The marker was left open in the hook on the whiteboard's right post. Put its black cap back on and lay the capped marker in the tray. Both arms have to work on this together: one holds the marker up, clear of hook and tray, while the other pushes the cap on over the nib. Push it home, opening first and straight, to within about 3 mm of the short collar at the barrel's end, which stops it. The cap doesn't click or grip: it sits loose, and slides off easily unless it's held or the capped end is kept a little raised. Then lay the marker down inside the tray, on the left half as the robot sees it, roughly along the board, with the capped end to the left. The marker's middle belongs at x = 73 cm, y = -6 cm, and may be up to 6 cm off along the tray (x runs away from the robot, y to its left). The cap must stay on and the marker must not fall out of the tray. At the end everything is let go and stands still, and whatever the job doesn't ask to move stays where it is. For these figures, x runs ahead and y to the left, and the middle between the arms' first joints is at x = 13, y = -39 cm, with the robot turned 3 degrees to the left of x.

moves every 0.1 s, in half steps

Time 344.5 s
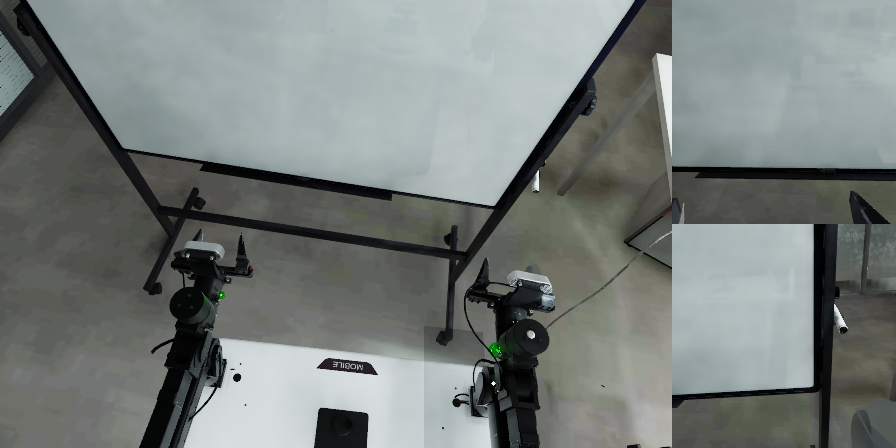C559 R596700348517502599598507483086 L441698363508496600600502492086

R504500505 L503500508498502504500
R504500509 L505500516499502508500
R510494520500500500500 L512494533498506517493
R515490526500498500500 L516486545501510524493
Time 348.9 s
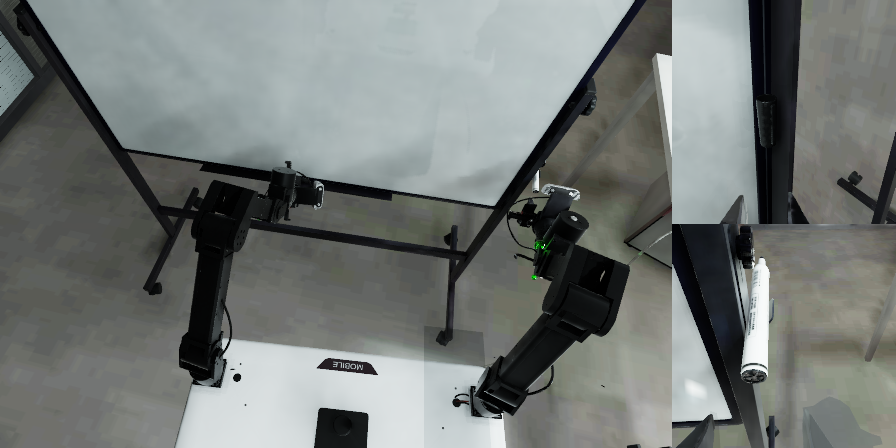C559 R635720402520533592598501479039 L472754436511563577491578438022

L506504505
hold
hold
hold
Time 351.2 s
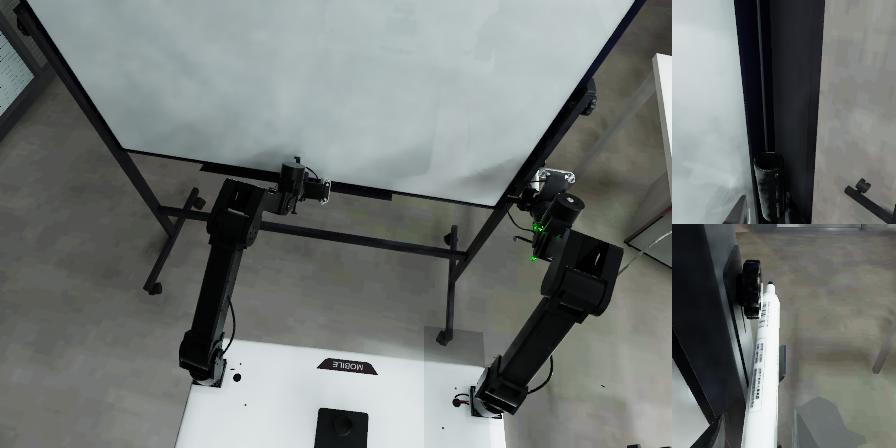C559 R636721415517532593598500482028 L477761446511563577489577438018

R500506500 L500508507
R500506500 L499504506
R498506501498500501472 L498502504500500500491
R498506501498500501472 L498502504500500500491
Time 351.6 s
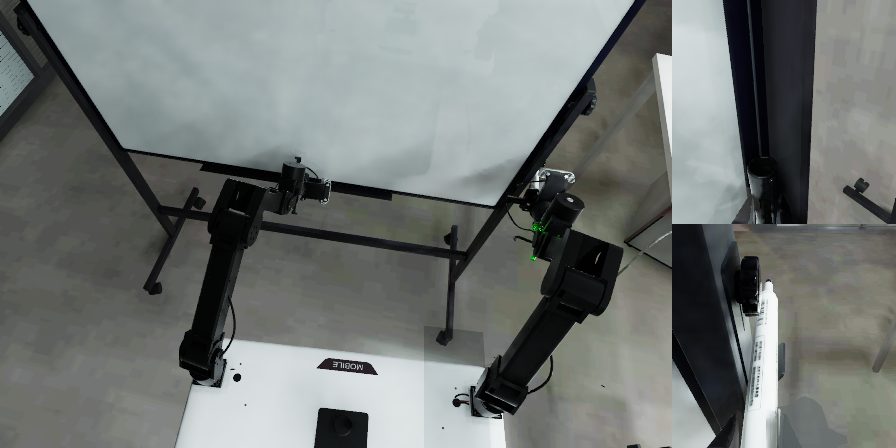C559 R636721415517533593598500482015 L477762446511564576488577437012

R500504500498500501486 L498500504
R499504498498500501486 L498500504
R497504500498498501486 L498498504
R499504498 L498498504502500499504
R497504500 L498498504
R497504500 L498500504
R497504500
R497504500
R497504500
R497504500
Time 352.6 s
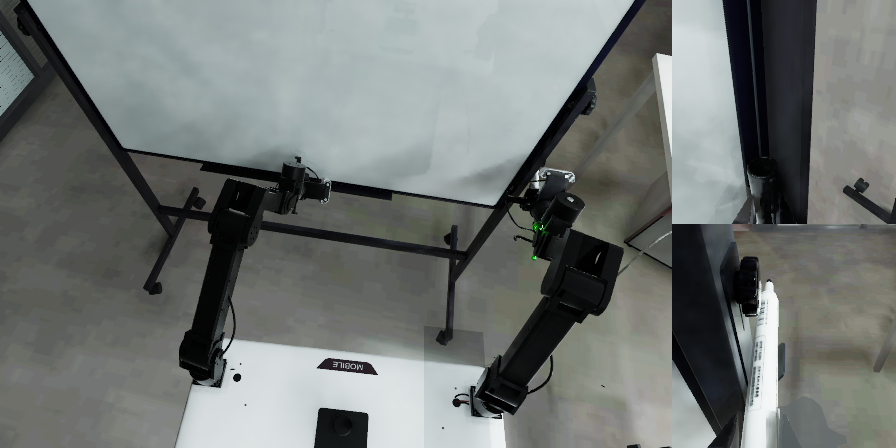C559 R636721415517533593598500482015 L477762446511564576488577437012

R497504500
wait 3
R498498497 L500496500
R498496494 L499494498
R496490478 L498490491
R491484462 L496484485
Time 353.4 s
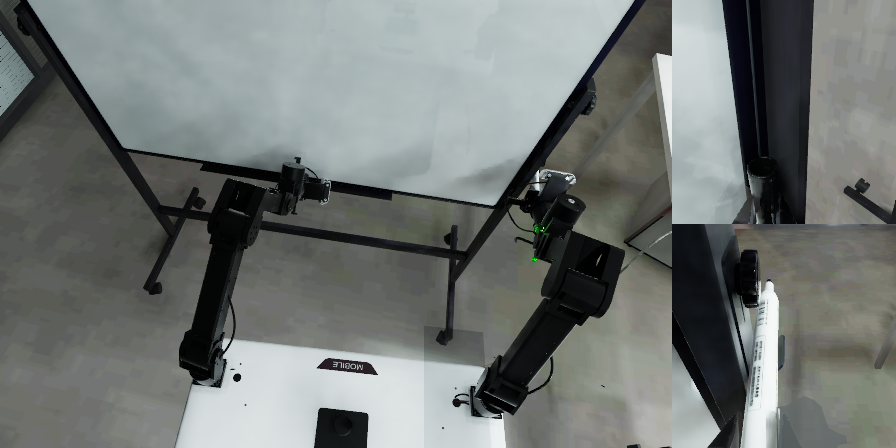C559 R636721412516534593598501482015 L477762446511564576488577437012

R488482444 L496478481
R488478434 L498472481503502500500
R491476444506500495490 L501472484
R489474446508500494490 L506470485504504502500
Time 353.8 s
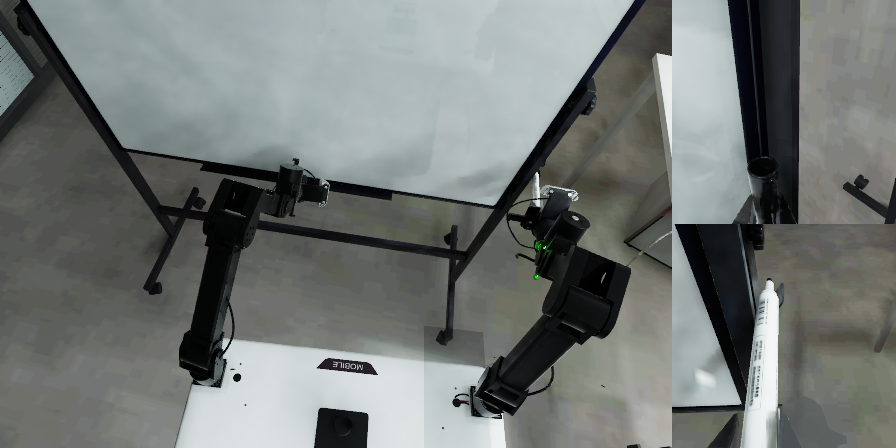C559 R633722399516537591598503482015 L476759442511564576487577437012

R489472438510500493490 L510466483505504504500
R490470433510500493490 L512462483508506504500
R499470461510500493490 L507472490507504502500
R489474468511496494490 L510466487509506506500
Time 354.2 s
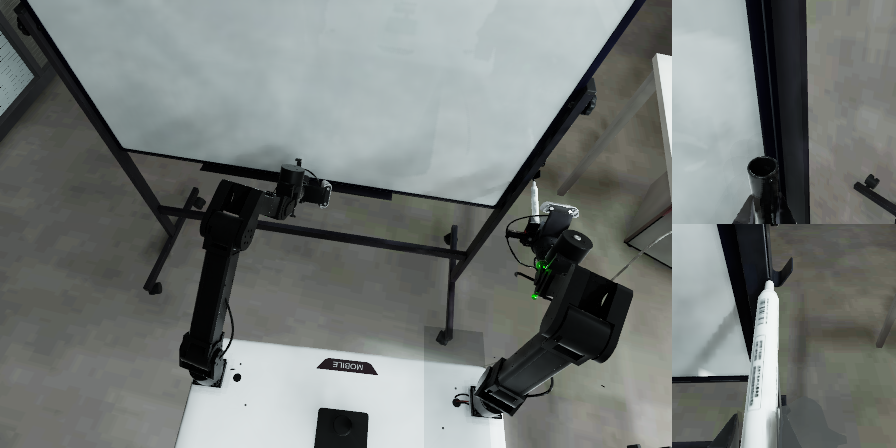C559 R629721388514537592599504484015 L478754439513562578483579440012

R473480457511494494490 L516456478513510510500
R477480465511494494490 L517458482512510509500
R466482491512490493490 L516458485512510509500
R450488507514484495490 L514460482513508510500
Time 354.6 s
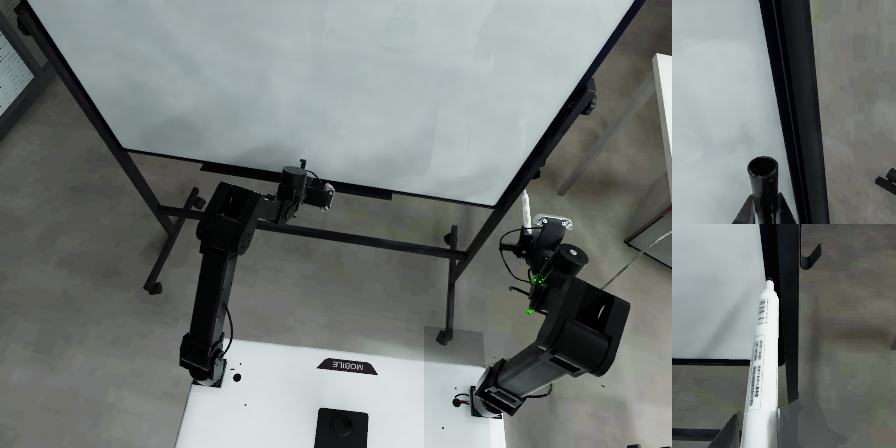C559 R622722382507535594599505491015 L480748436514557581475581447012

R441492511515480496490 L518458481513510510500
R440494517516480498490 L520456483512510509500
R439494523516480498490 L514458482512510509500
R435492526516478498490 L516458481513510510500
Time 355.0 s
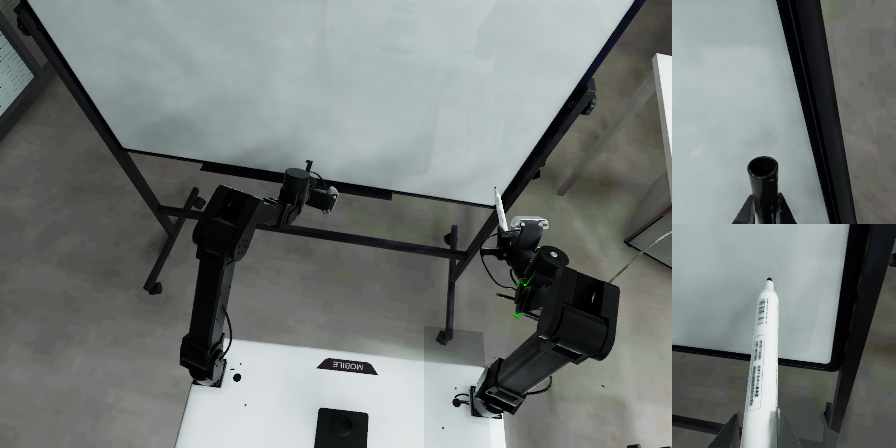C559 R608725385491530595599507508015 L483742433516553583466582454012

R459488518515486496490 L512470486510506507500
R458490517514486499490 L512470486509506506500
R448494521514484499490 L511466484510508507500
R433496524516478501490 L516458481512510509500
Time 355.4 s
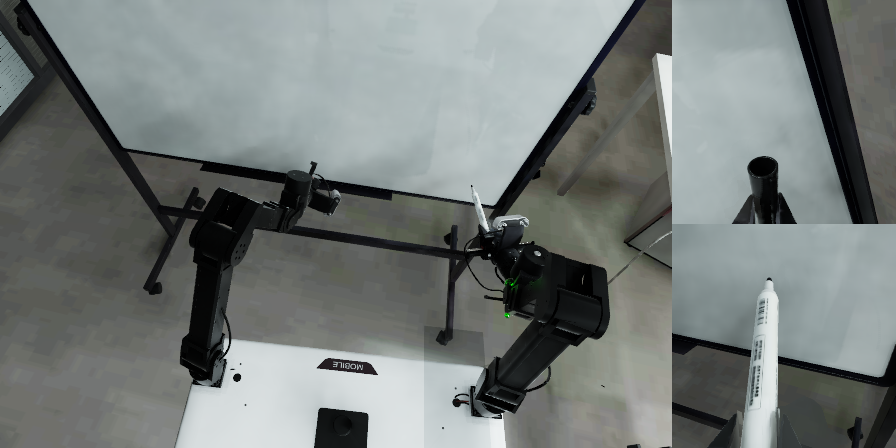C559 R597728388478527594597508521015 L486737430518549585460583461012

R456488521514486499490 L512466486510506507500
R457486519516488498490 L512468486510506507500
R447492522517484500490 L511468482510508507500
R433496524516480501490 L516460481512510509500
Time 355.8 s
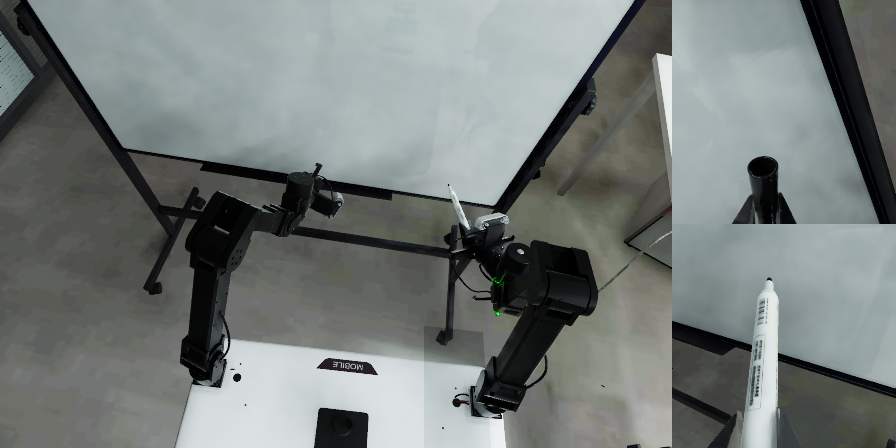C559 R585731391465523591594509534015 L488732427520545587454583468012

R457488519516486501490 L512468486509506506500
R457488519516486501490 L512468486509506506500
R447494522516484501490 L511466482509508508500
R431496524517478502490 L516460481513510510500
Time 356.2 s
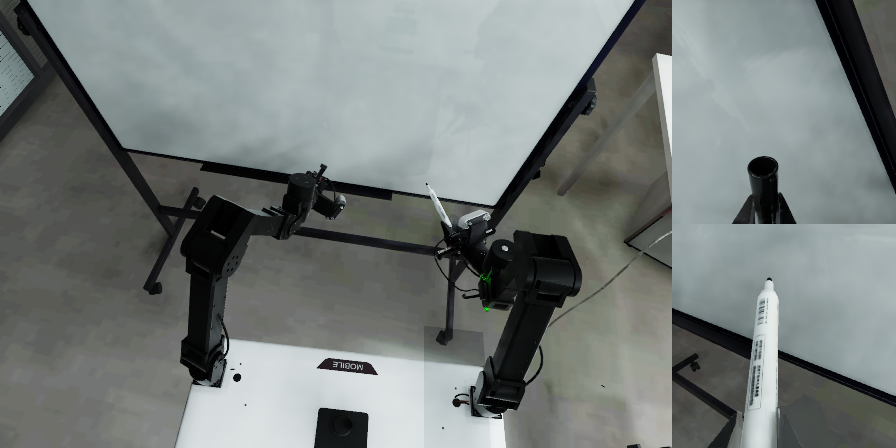C559 R574733394453518586588509546015 L491727424523541588449582475012

R454490519514486502490 L512470486510506507500
R457490519514488502490 L504484492505502504500
R447494522514484502490 L499492496
R431500521515480504490 L498494497
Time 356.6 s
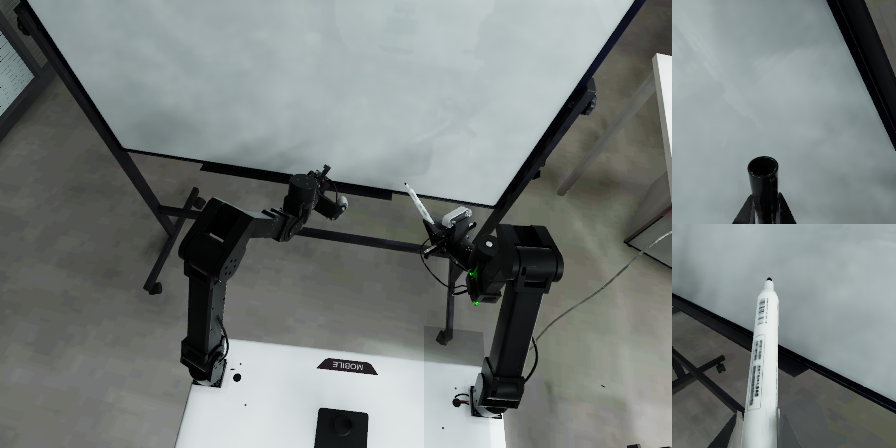C559 R563736397441514580581509558015 L492724423524539589446581478012

R454494515514486502490 L498494497
R455492516514486502490 L499494498
R447494522515484504490 L499492498
R432500523514480505490 L499494498
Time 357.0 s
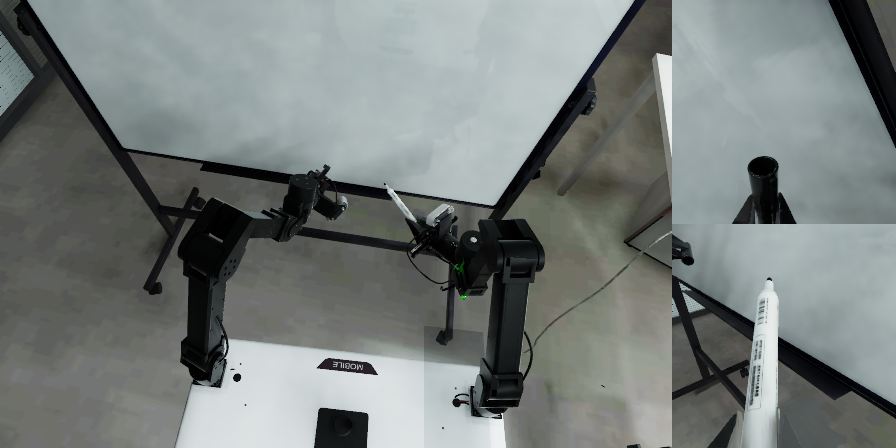C559 R551738399431509572572508569015 L492724423524539589446581479012

R454494515512486503490
R455492516512488503490
R444496522512484503490
R434500522514480505490
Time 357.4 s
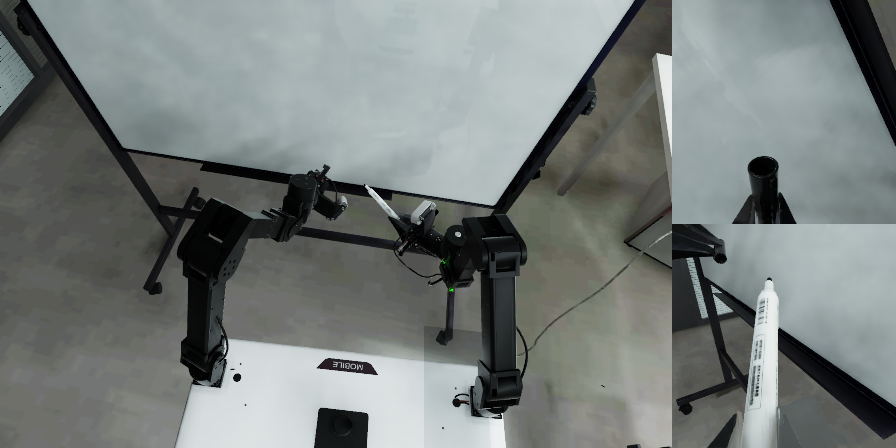C559 R540740402422505562563506578015 L492724423524539589446582479012

R454500515510486503490
R465498513510490503490
R468494517510492503490
R469496515508492504490
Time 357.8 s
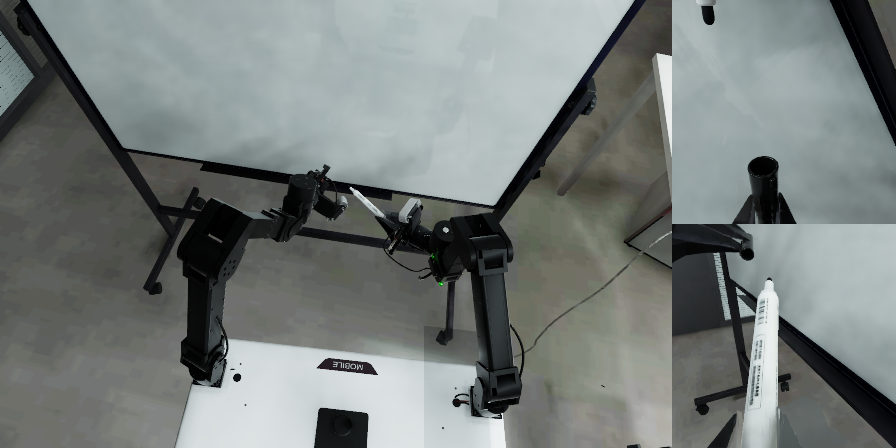C559 R532743404416502554554504584015 L492724423524539589446582479012

R474494512507494502490
R481494512507496502490
R486492511507498502490
R487492510507500502490
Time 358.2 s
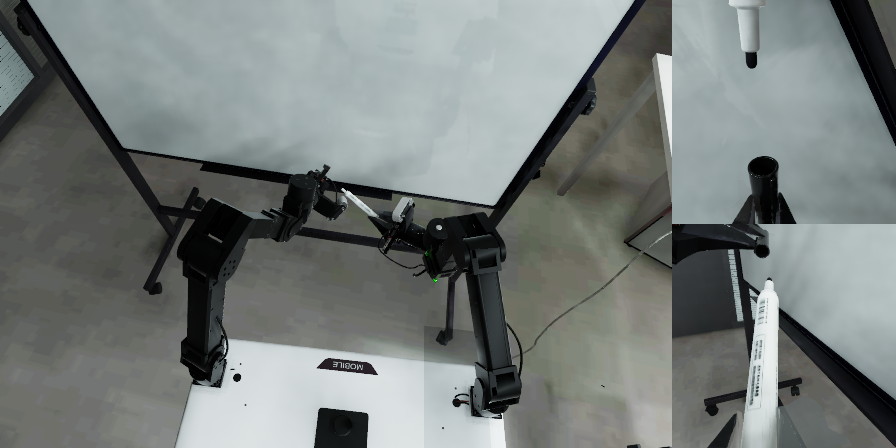C559 R527744405413500550550504587015 L492724423524539589446582479012

R487490510507500502490
R488490511507500502490
R488490511507498502490
R493490510
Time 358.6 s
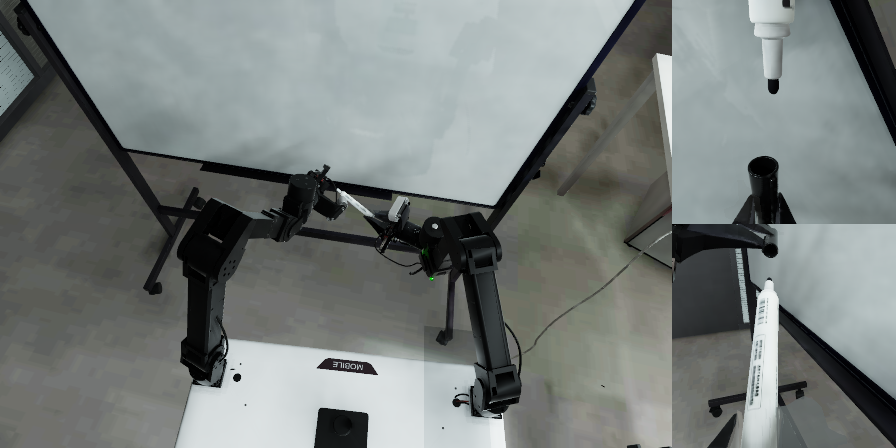C559 R525744405412499547547503588015 L492724423524539589446582479012

R499488508
R502488509504504502490
R503488508504506502490
R503488508504506502490
R503486508504504502490
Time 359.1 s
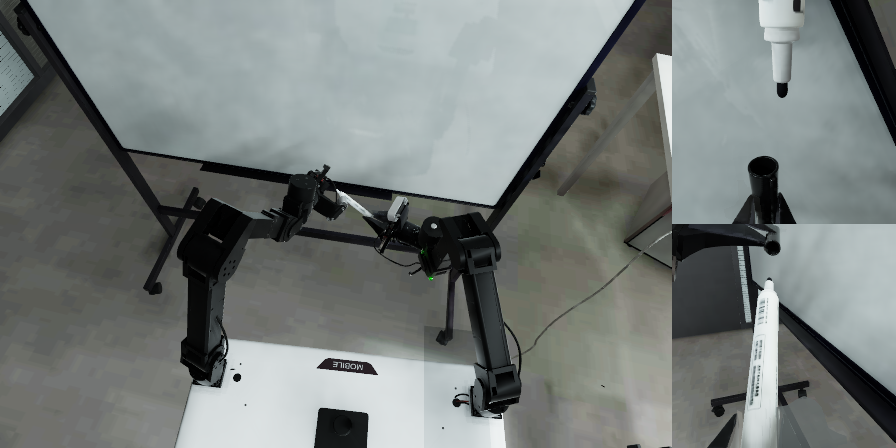C559 R524745405412499547547503588015 L492724423524539589446582479012

R503486508506504501490
R502488506506504501490
R502490506
R502492503
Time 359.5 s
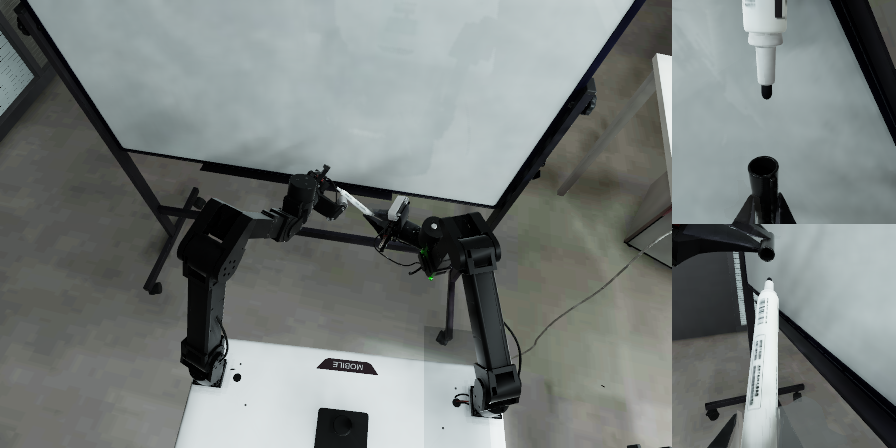C559 R524744406412498548548502588015 L492724423524539589446582479012

R500496500
hold
hold
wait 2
L508504497
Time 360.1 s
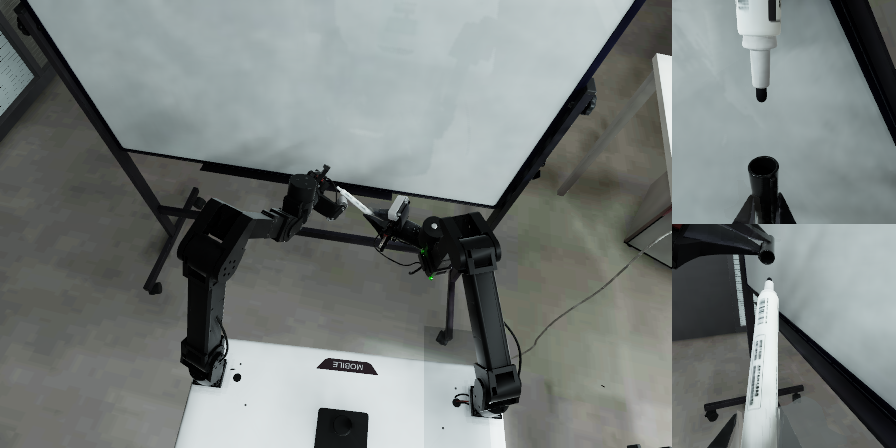C559 R524743406412498548548502588015 L492724423524539589446582479012

L514508495
L522514493
L525520494
L521518494
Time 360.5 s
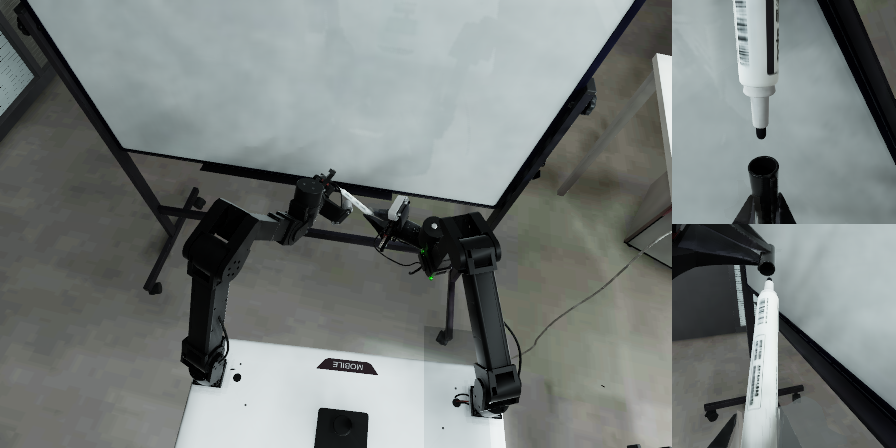C559 R524743406412498548548502588015 L496726421524540589446581478012

L518510497
L513506498
L513508498
L512508499
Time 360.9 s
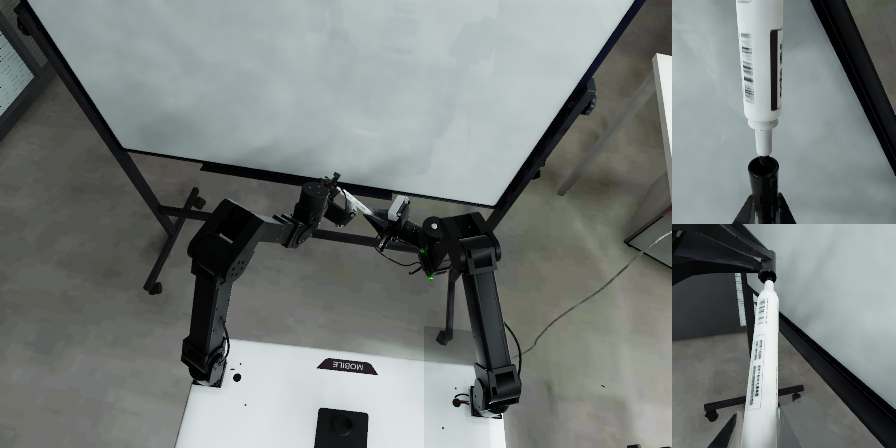C559 R524743406412498548548502588015 L498727420524539589446581479012

L510508497
L512508496
L515508496
L510510497
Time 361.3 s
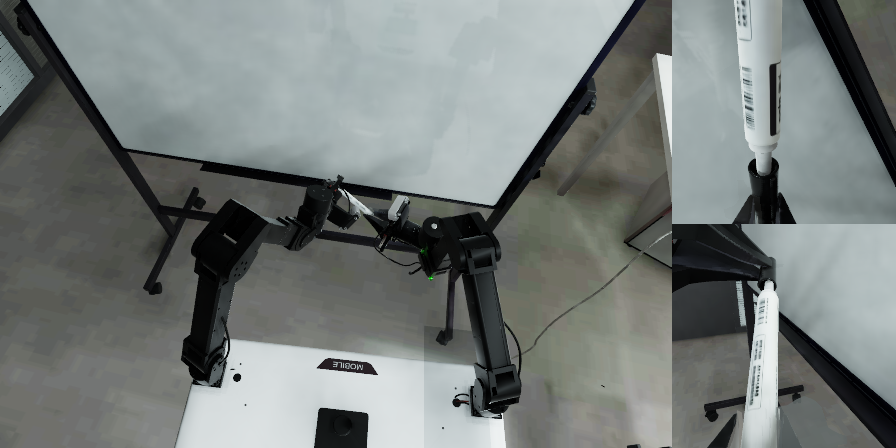C559 R524743406412498548548502588015 L500728419524539589446581479012

L510508497
L512508499
L515508496
L509506498
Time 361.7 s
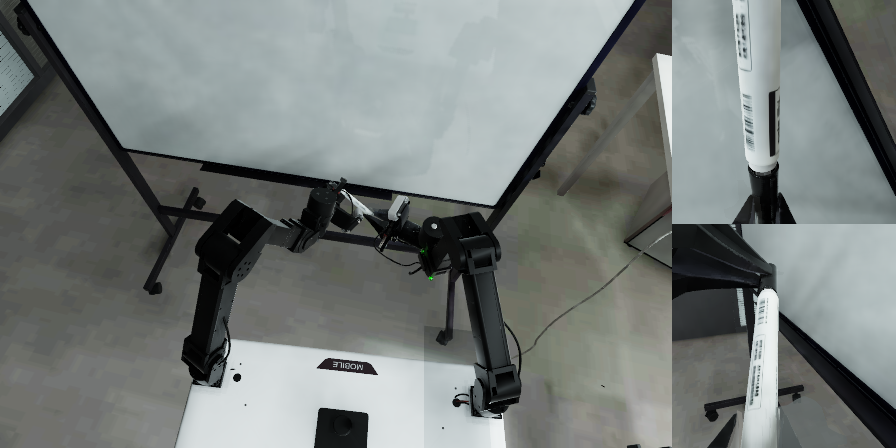C559 R524743406412498548548502588015 L502729418523539589446581479012

L506504501
L504504502
L504504502
L504504502
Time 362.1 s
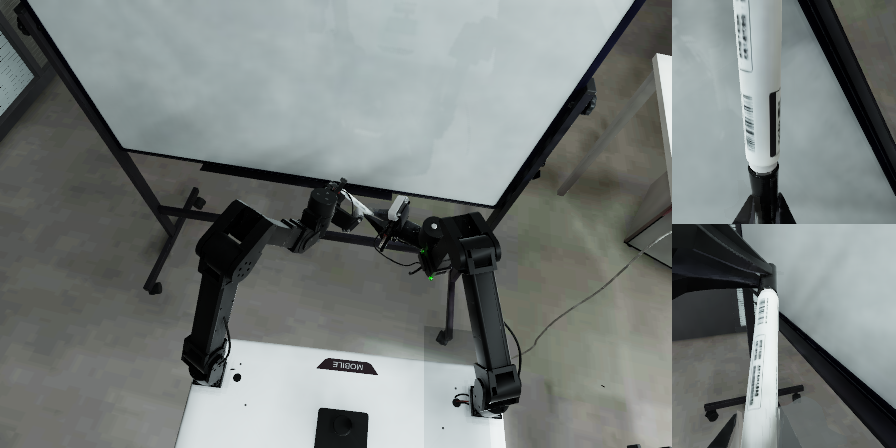C559 R524743406412498548548502588015 L502730418523539589446581479012

L503502500
hold
hold
L502502499501500502514
